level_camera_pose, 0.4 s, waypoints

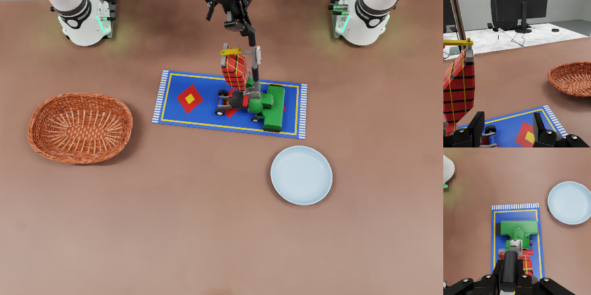R 46 620 524, 35 93 -4, -15 1 -99, 19. L -22 768 675, -38 40 -84, -91 2 42, 59. Camera 1039, -2 94 33, 100 2 0
R511655381535593496485501401019 L494692419462540416409502542059

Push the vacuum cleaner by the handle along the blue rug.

R516655380530595498488502401000 L494692419462540416409502542060
